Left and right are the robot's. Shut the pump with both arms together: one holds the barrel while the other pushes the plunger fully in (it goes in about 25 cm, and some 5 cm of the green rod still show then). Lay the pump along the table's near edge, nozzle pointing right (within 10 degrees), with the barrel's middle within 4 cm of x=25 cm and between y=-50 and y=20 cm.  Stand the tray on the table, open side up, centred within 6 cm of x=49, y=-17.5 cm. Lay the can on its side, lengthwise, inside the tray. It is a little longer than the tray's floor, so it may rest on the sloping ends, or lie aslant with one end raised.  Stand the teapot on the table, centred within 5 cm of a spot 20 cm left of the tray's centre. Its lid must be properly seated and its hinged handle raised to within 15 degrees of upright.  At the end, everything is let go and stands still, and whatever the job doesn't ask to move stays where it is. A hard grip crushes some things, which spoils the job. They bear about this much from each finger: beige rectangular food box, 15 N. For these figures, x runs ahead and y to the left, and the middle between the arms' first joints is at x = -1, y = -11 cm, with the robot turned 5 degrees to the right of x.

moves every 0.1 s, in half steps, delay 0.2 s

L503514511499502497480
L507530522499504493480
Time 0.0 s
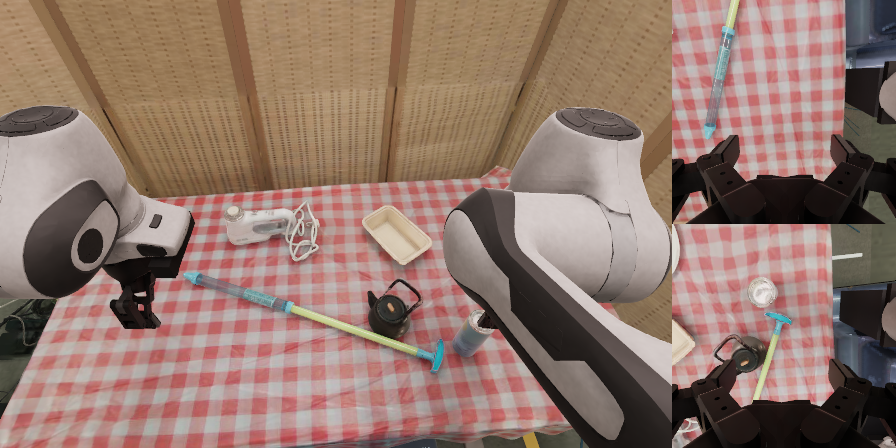C549 R557631325498600502496502400085e554547206 L431631326500600500497500400085e429547207

L514552539498508487483
L519574553496512482492
L521582554494512481500
L521590559492512480500
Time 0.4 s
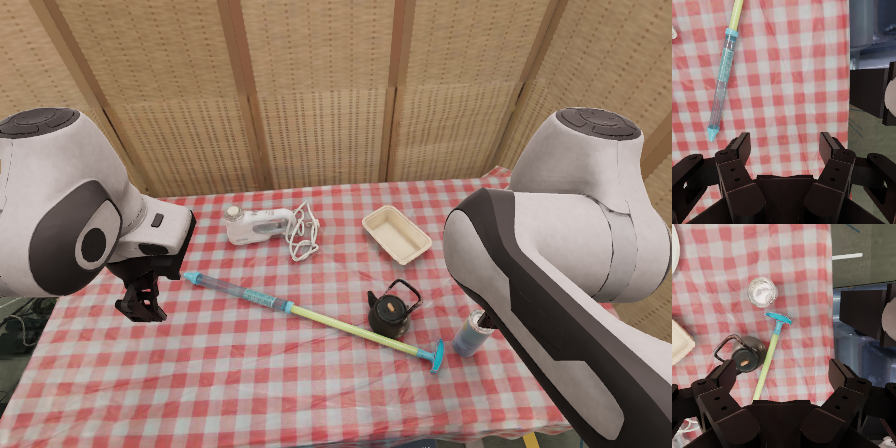C549 R557631325498600502496502400085e554547206 L431633328502600501496501400065e428546210

L522592561492514480500
L523590564492514480500
L523588568494514481500
L523588573494514481500
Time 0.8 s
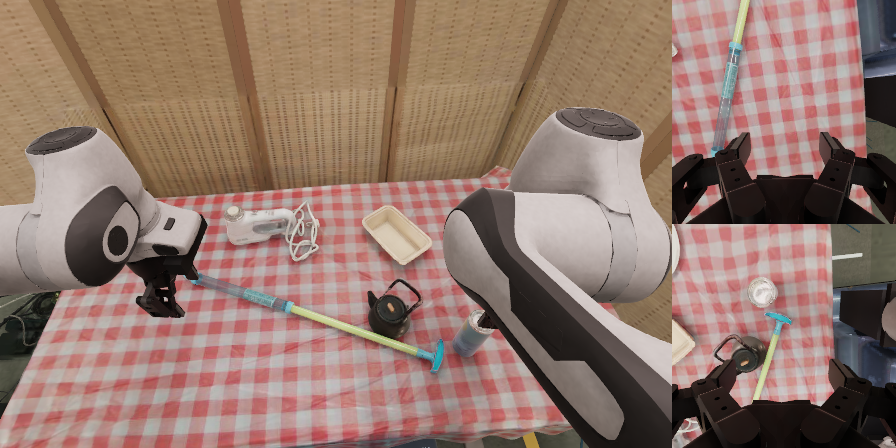C549 R557631325498600502496502400085e554547206 L434645335510599499490500401065e427541223

L522588575494514481500
L522590575494514481500
L521592576494514481500
L519592576494514481500
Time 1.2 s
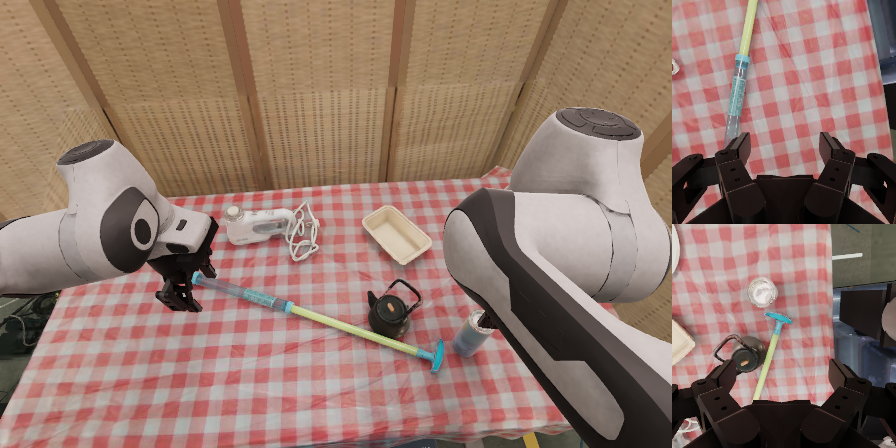C549 R557631325498600502496502400085e554547206 L437656343519598496484499401065e426539240

L518594577494514481500
L518594577496514482500
L516594576496514482500
L511574560498512487500
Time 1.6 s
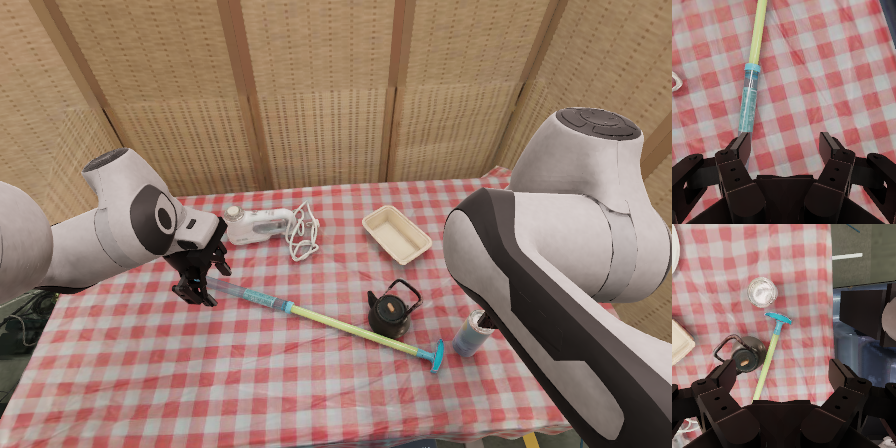C549 R557631325498600502496502400085e554547206 L441667352529595492478499403065e428540258

L510568555497510489500
L510560550498510490500
L510554546498508490500
L510550541497508489500
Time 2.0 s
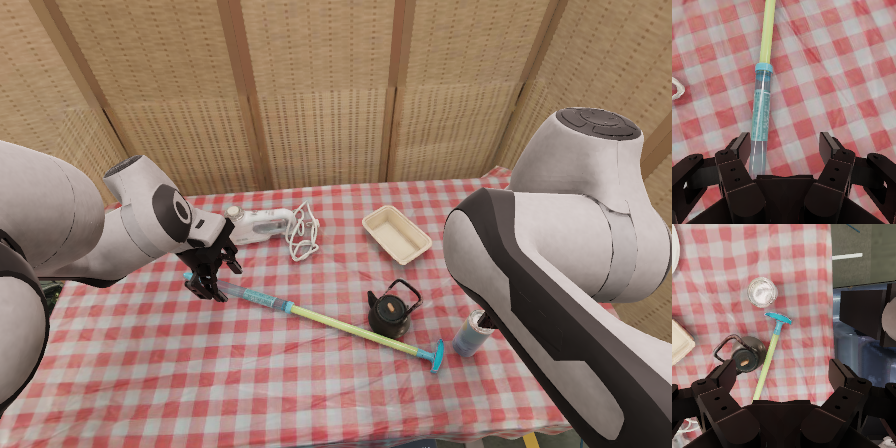C549 R557631325498600502496502400085e554547206 L442677359534593489473499404065e430544273

L509546534497508489500
L508536527496506491500
L509530521496506491500
L509526518497504492500
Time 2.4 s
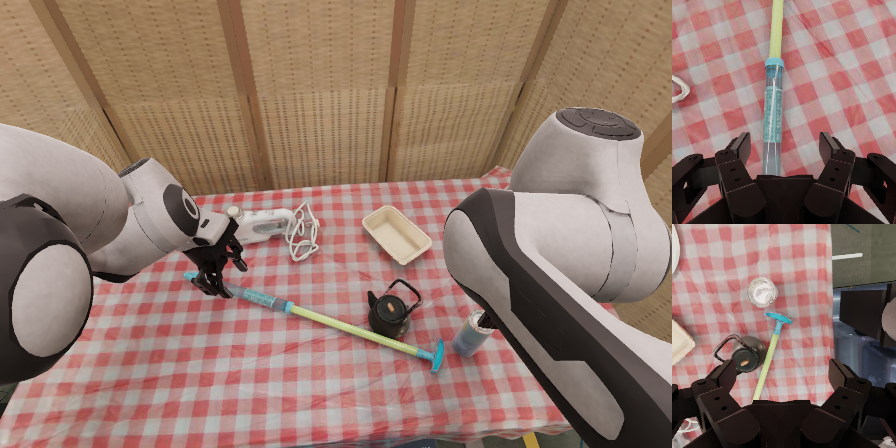C549 R557631325498600502496502400085e554547206 L443682364536592488470500405065e431548281

L509524516498504490500
L509524516498504490500
L508526515496504491500
L509524514496504491500
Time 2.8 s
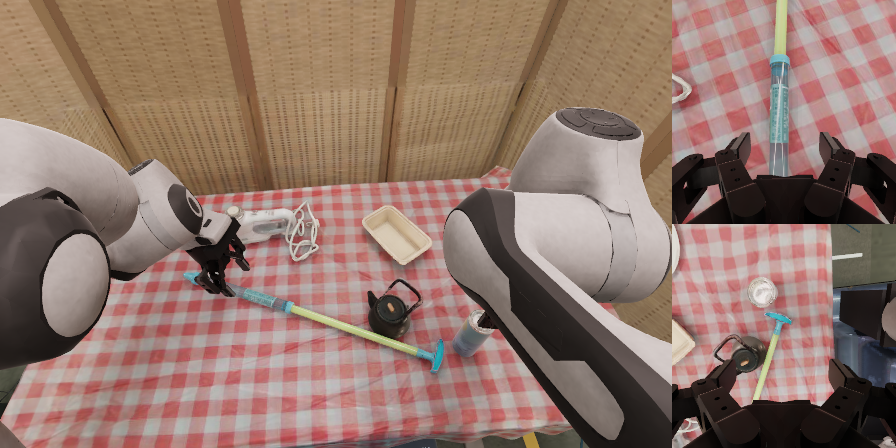C549 R557631325498600502496502400085e554547206 L444685367538592488469500405065e432550285

L508520511497504492500
L507516508497504492500
L507512504497502494500
L507510504497502494500
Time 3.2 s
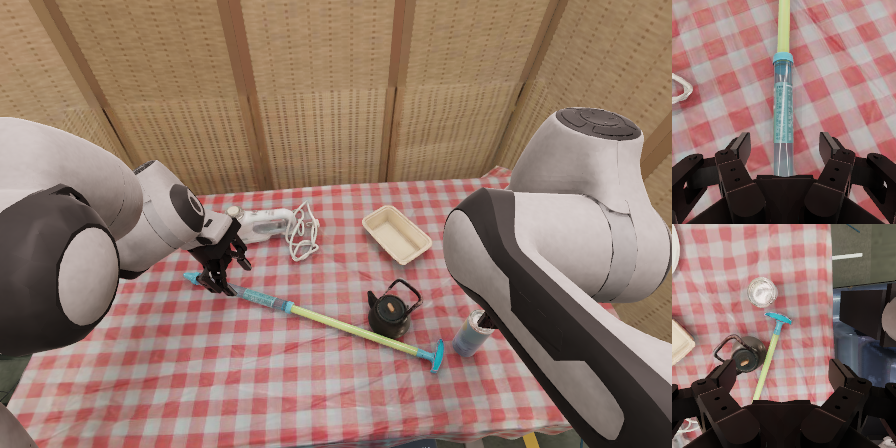C549 R557631325498600502496502400085e554547206 L444687368539591487468500405065e432551287

L507510504498502495500
L505510503
L502508501
L502504501
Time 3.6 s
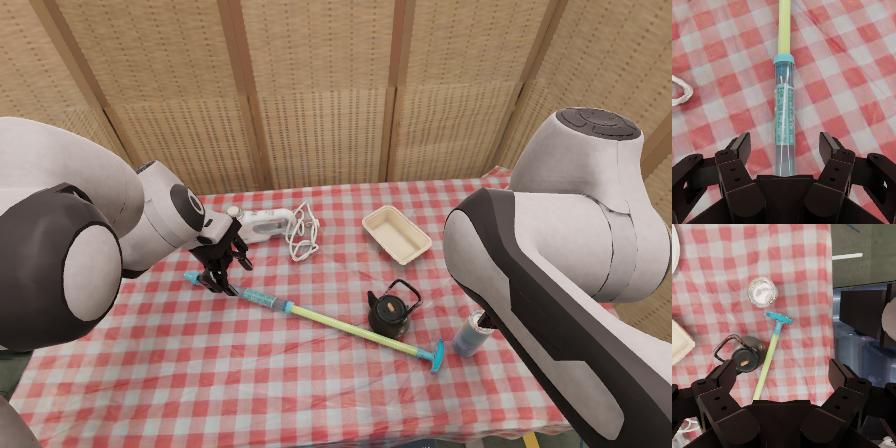C549 R557631325498600502496502400085e554547206 L445687368540590486467500406065e432552289

hold
hold
hold
hold
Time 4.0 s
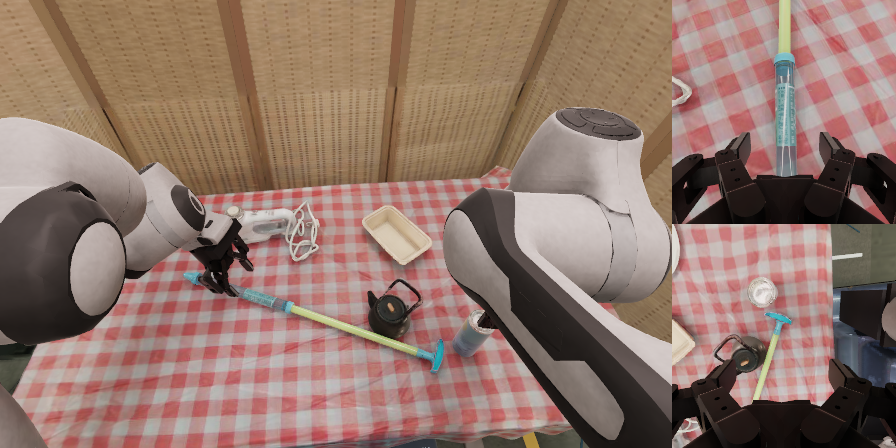C549 R557631325498600502496502400085e554547206 L445688369541590485466500406065e432553290

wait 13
L510514494
L519528490
L529548488
L532564490
L528572494
L522572498
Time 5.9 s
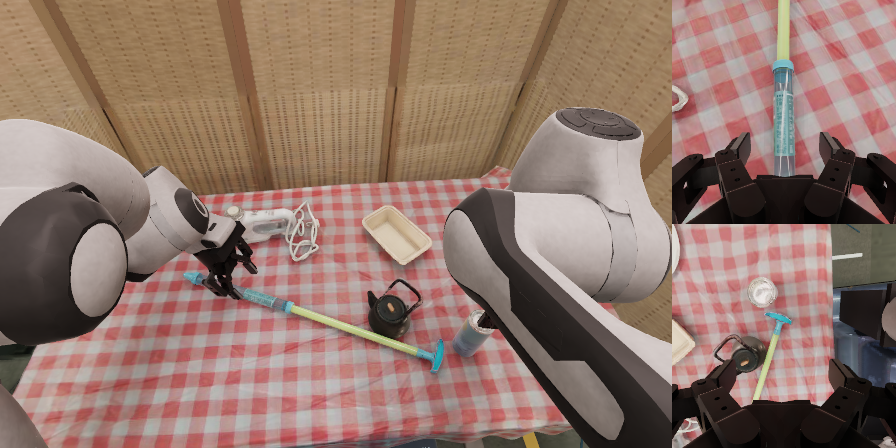C549 R557631325498600502496502400085e554547206 L448690367543589485467500406065e432553290

L514562503
L509552505
L505544507
L504538509
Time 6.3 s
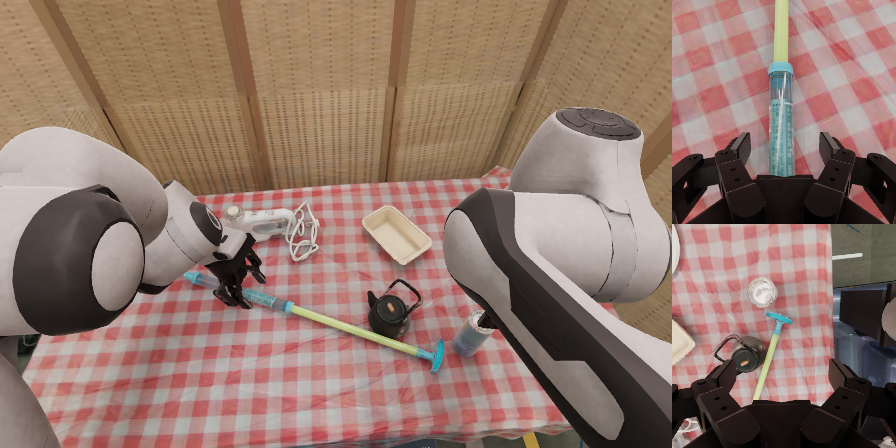C549 R557631325498600502496502400085e554547206 L452697365543589484467499406065e433555294

L503532511
L501526512
L499522511
L498520512
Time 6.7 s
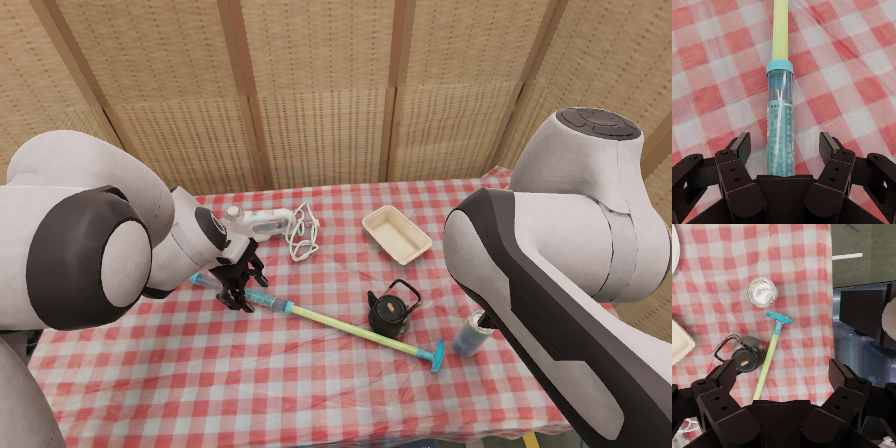C549 R557631325498600502496502400085e554547206 L453700364543589484467499406065e434557295

L498520512503502504460
L500518509503502504460
L500514509502502501460
L501508507500500500460
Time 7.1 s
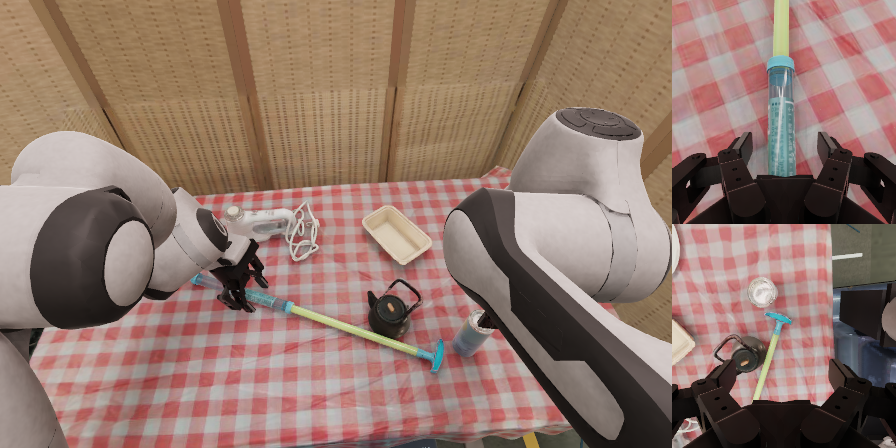C549 R557631325498600502496502400085e554547206 L453702365542590485467500406057e434557296

L501502507500500500460
L500498504500500500465
L499496502500500500474
L498498499500500500475
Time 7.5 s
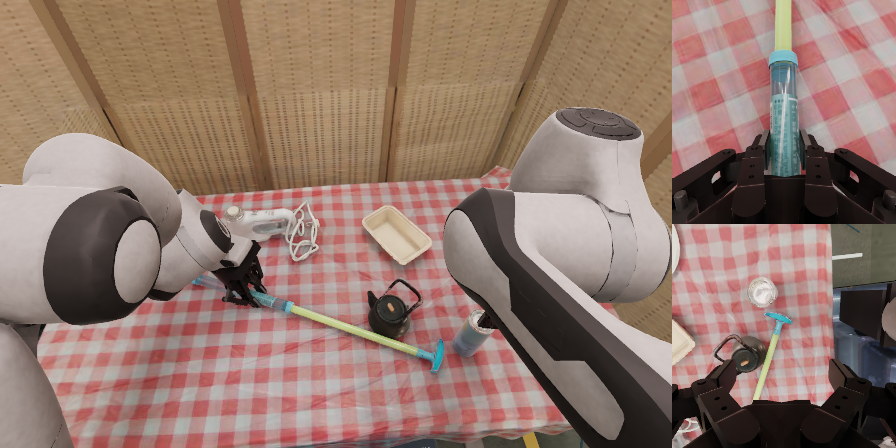C549 R557631325498600502496502400085e554547206 L453703366541590485466500406026e435558297

L499496497500500500475
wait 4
L499478497
L499460497
L499432497
L498408495
R496514507501504503460 L498390490
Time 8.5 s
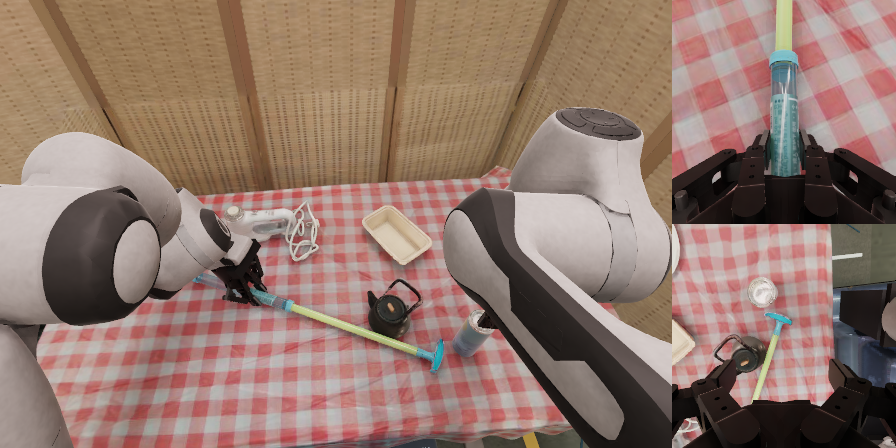C549 R557631325498600502496502400085e554547206 L453702367541590486466501406026e434558296

R493526512500508504460 L498382483
R488552527502516510460 L496384478493498501490
R483578536501522514460 L494390472493498501490
R484574530500520513460 L495418470492498503490
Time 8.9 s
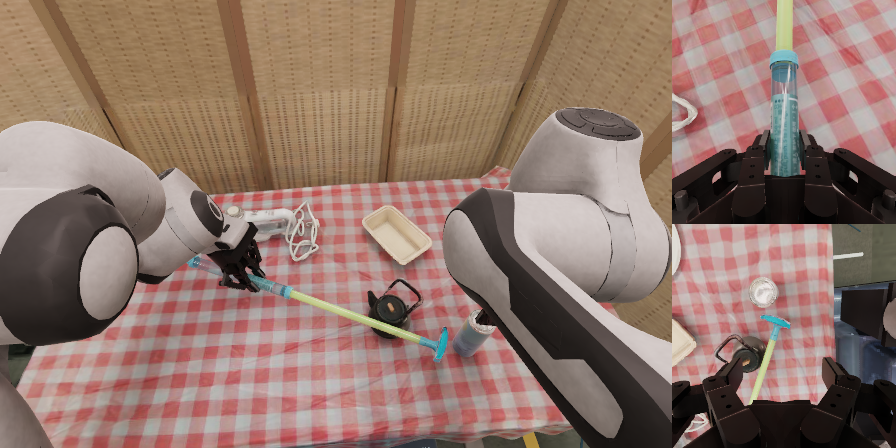C549 R557631326498600502496502400073e554547206 L453691369542590487465503406025e434554291

R485584533497522514460 L478442482492498503490
R482586538498524517460 L463462494492498503490
R481584540501524516463 L453474503492498503490
R480590539500526518472 L438480519492498503490
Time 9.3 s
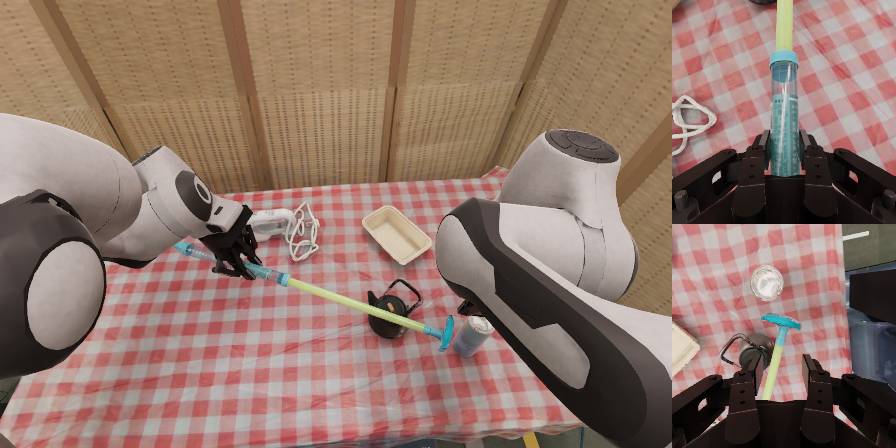C549 R554640331492600504486503401033e554544214 L453678370542590488465504406025e432549283

R478590538499526515481 L431484532492498503490
R480574530500522513490 L439492531492500503490
R482558525499516511500 L443498531492502503490
R484542517500512509500 L449504528492502503490
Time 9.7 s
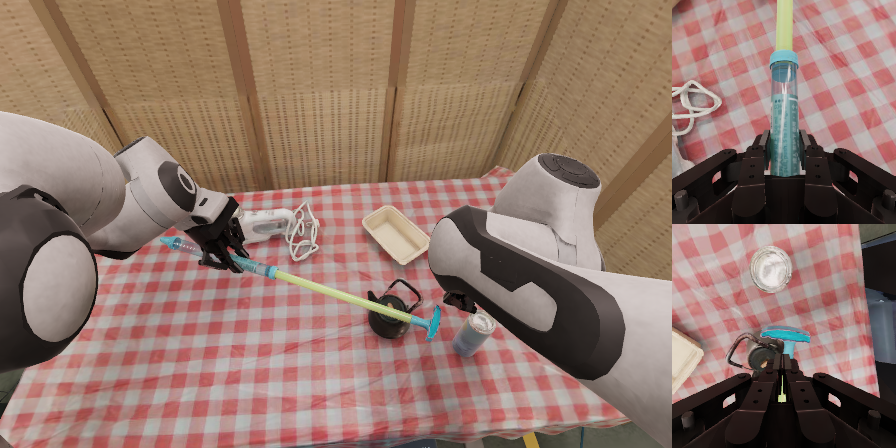C549 R553651337485599506474502403001e555541224 L445674373542590489467503406025e430549284

R486530513499510506500 L455506526493504501490
R487524511499508506499 L459504522493504501490
R488520510500508504499 L464502517493504501490
R491516509500506504499 L468500513493504501490
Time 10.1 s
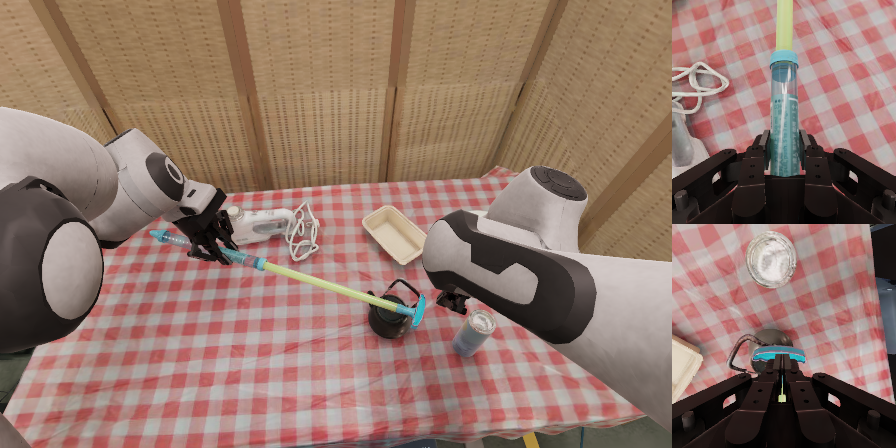C549 R551657339482598506470501405001e555539231 L438674378542590489468503405025e429551287

R492512507501504503499 L473500508493504501490
R491510504 L474500507493504501490
R491510504 L474500507493504501490
R491510504 L472500506493504501490
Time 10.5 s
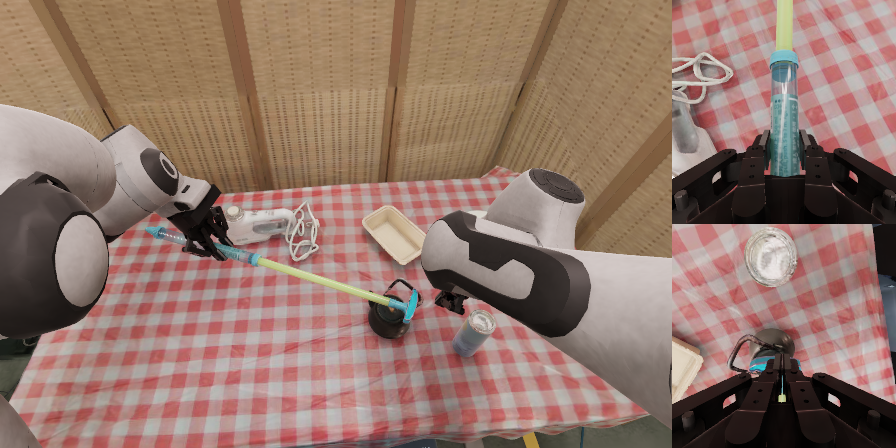C549 R551658340482598507468500405001e555539232 L435675381542590489468503405025e428552290

R494510503 L476500503494504499490
R496508500 L480500499494504499490
R498504499 L484498496493504501490
L489498494493504501490
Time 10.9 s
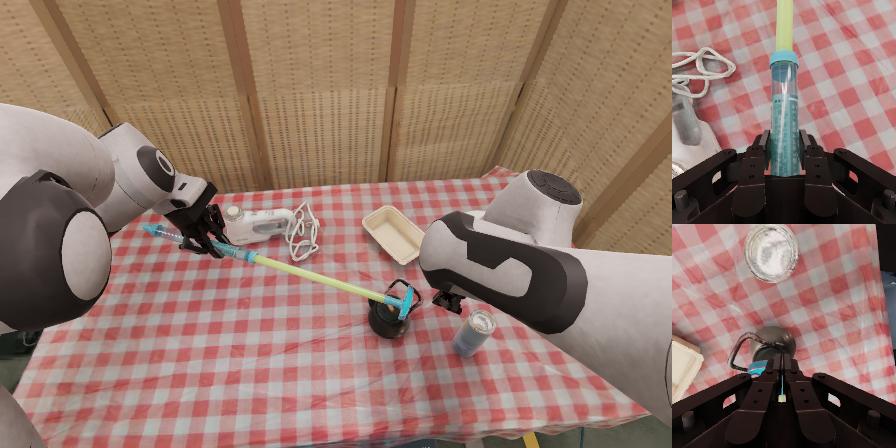C549 R550659340481598507468501405001e556539233 L433675382542590489469502405025e428553291

L490498493493504501490
L491498495
L492500498
L496500500
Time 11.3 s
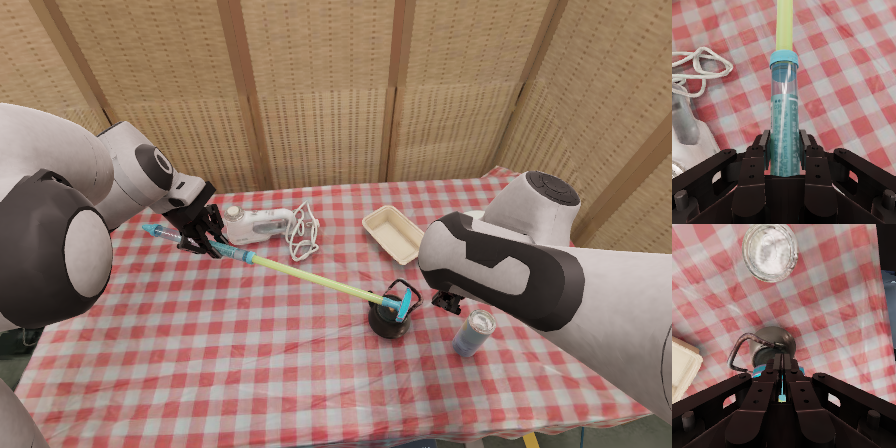C549 R550660340481598507467500406001e556539234 L432675382542590486467501406025e427554292

hold
hold
hold
hold
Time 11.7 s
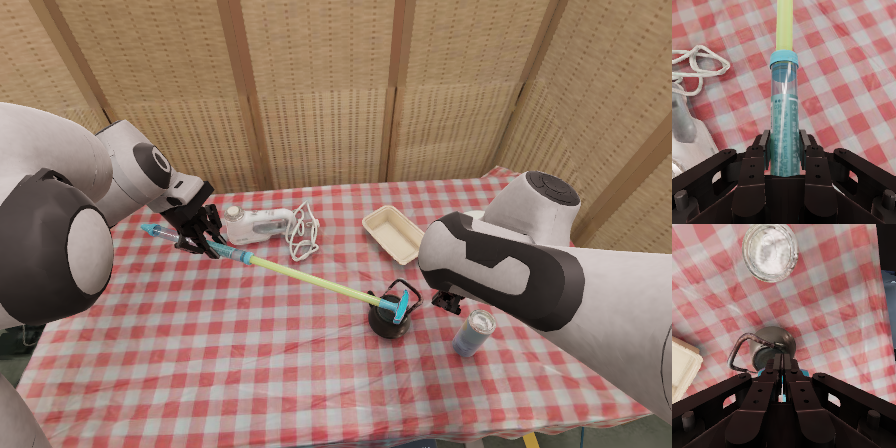C549 R550660340481598507467500406001e556539234 L431675382541590485466500406025e427554292

hold
R499520497
R499542497
R496566498
R496584498
R486588504
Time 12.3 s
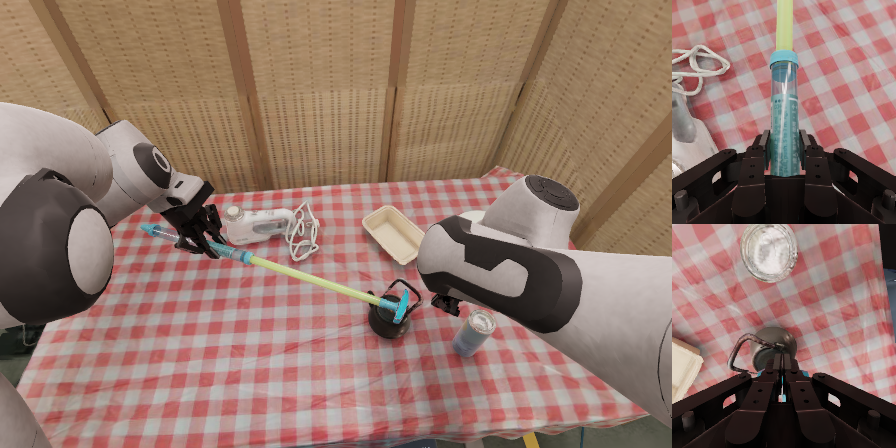C549 R550661340481598508466501406001e556539235 L431675382541590485467499406025e427554292

R477586510
R452562522
R431540532
R437522534
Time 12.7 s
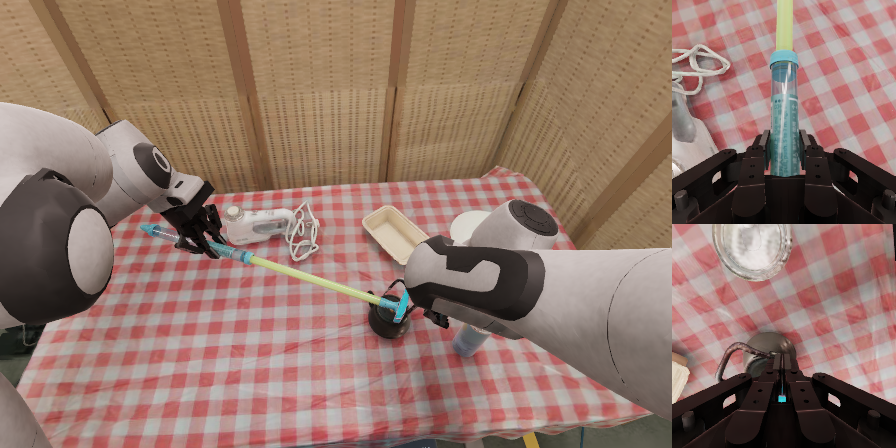C549 R547672340481598508465501406001e556538243 L431675382541590485467499406025e427554292

R427510541
R419506546
R433506542
R423508543
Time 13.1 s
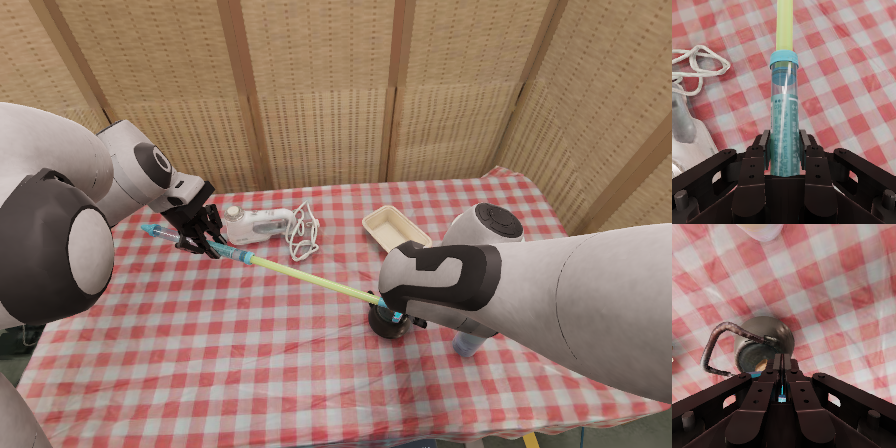C549 R538675342481598508467501406001e554539249 L431675382541590485467499406025e427554292

R415508546
R424508541
R416508544
R410510547
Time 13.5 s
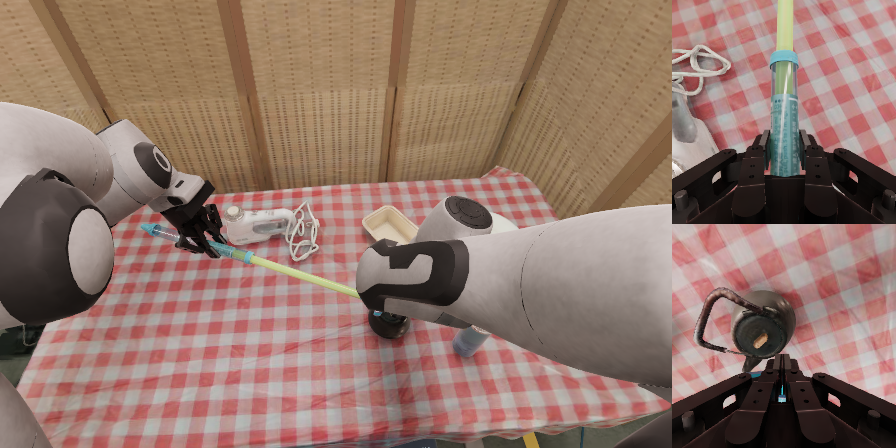C549 R528675346481598508467501406001e552539253 L431675382541590485467499406025e427554292

R423510543
R418510545
R412510546
R426510542
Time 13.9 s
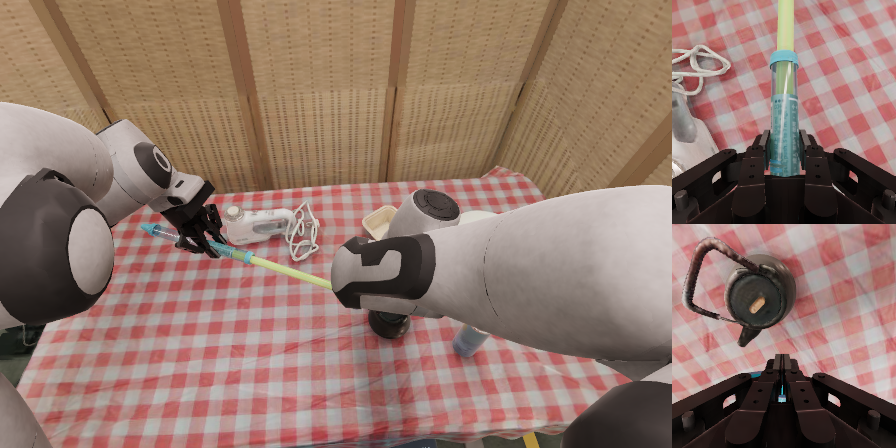C549 R518675349480598508466501406001e549540258 L431675382541590485467499406025e427554292

R418510545
R412512546
R426512542
R420512544
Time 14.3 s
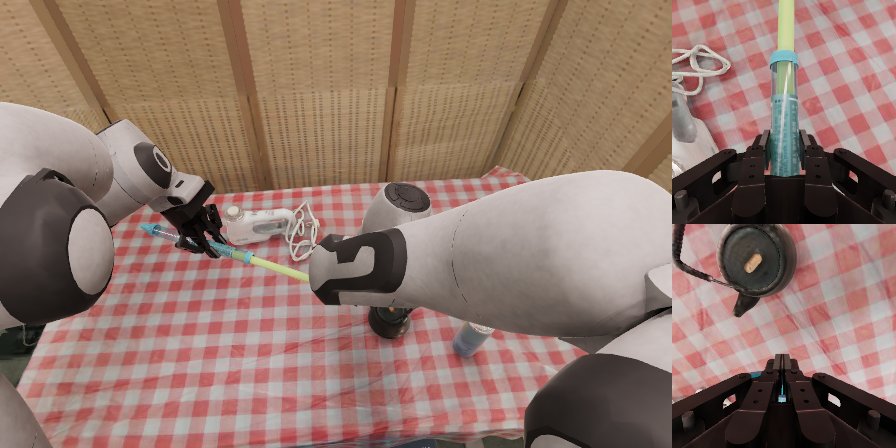C549 R507675353480598508466501406001e546541263 L431675382541590485467499406025e427554292

R418512545
R420512544
R423512543
R435512538
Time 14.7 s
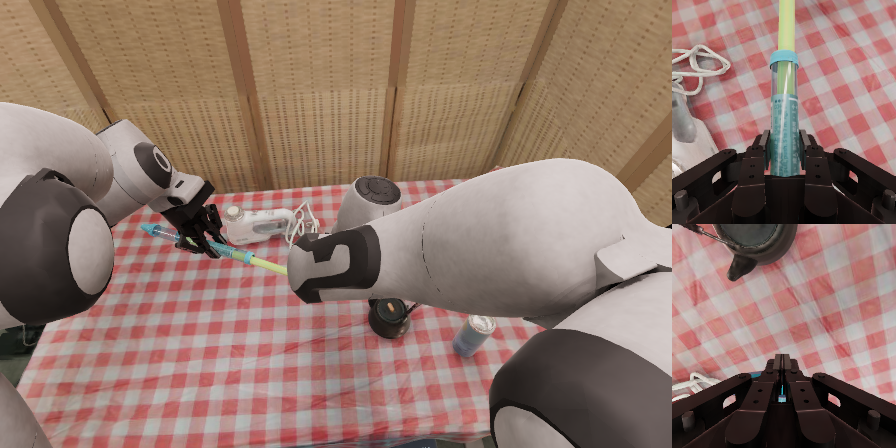C549 R498675356480598508466501406001e544543267 L431675382541590485467499406025e427554292

R445512536
R454512532
R460512529
R465512527
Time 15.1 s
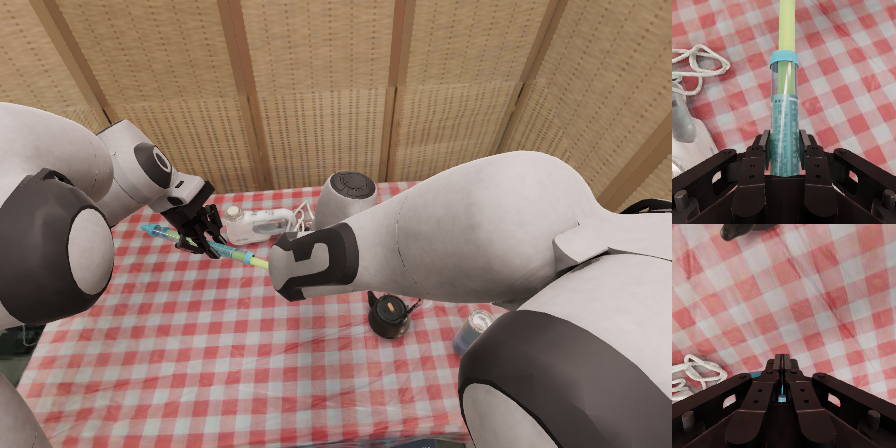C549 R489675360480598509466501406001e541545271 L431675382541590485467499406025e427554292

R469512524
R472512524
R472512524
R478510520
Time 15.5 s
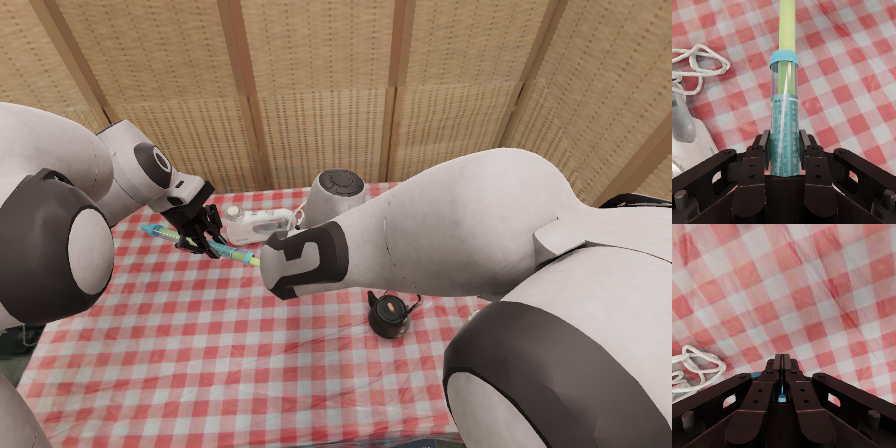C549 R485675361480597509466501406001e540546273 L431675382541590485467499406025e427554292

R476510519
R476510519
R480510517
R479510518
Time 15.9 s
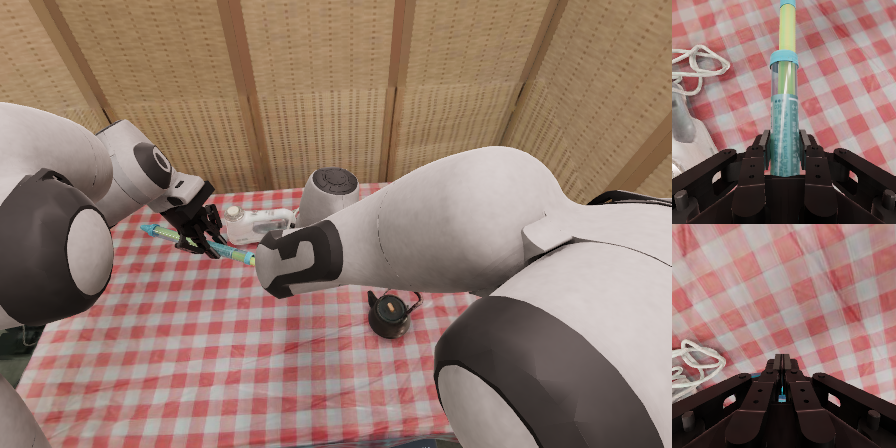C549 R482675363479597509466502406001e539547274 L431675382541590485467499406025e427554292

R479510518
R482510518
R485510515
R488510514
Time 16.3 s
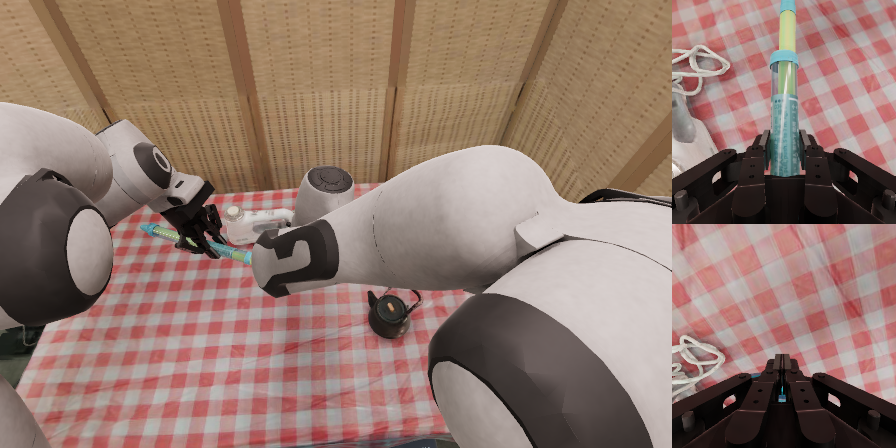C549 R480675363479597509466502406001e538547275 L431675382541590485467499406025e427554292

R489510512
R489510512
R489510512
R489508512
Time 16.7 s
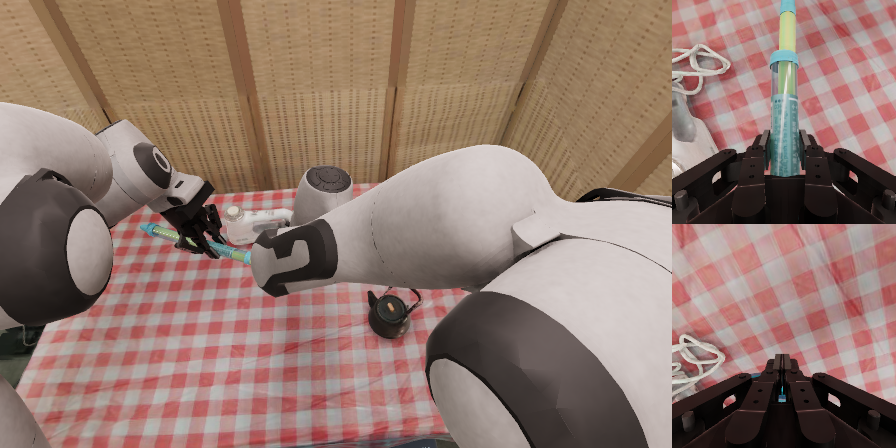C549 R480675364479597509466502406001e538547276 L431675382541590485467499406025e427554292

R492508511 L504500497
R494506508 L506498497
R495504506 L509498496
R497502505 L510498494
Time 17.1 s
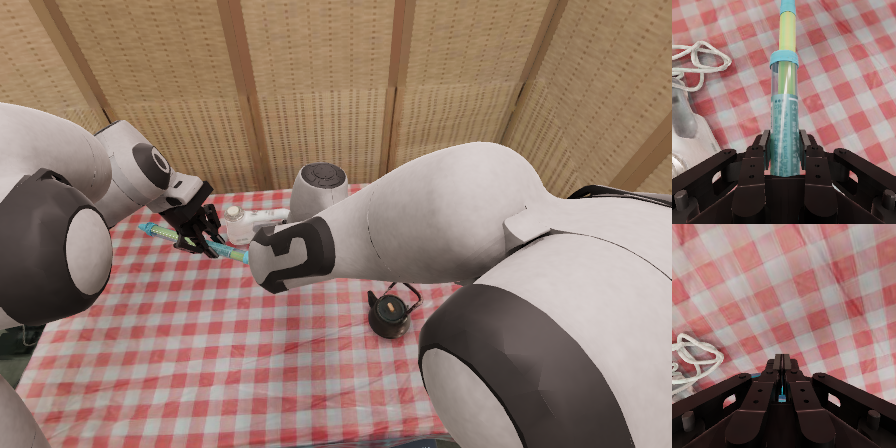C549 R479676364481598507467501406001e537548277 L430675383541590486468500405025e427554292

R497500505 L510498494
R497500505 L510498494
R497500505 L510498494
R513494500 L510498494
R531490493 L509498496
R554474488499502502499 L509498496
R574456480 L505498494
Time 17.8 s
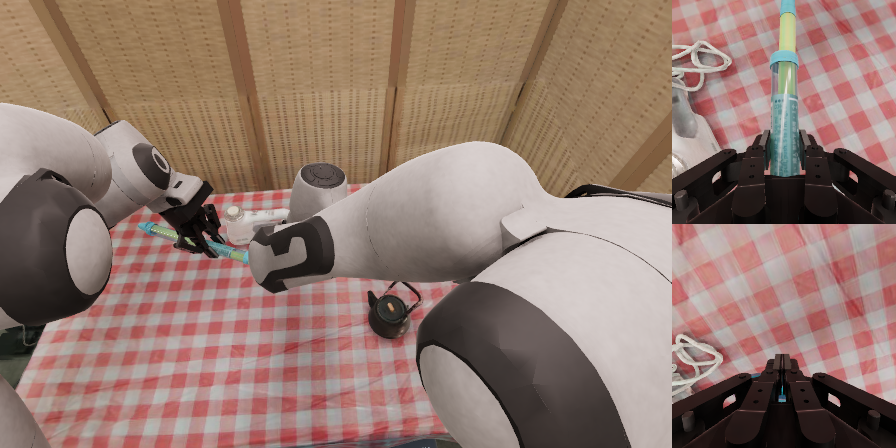C549 R479677365481598507467500406001e537548277 L430675383541590486468500405025e427554292

R580448472
R595450473491504504535 L490498502
R607460473483506507535 L485498508
R610472479477508508532 L485500508
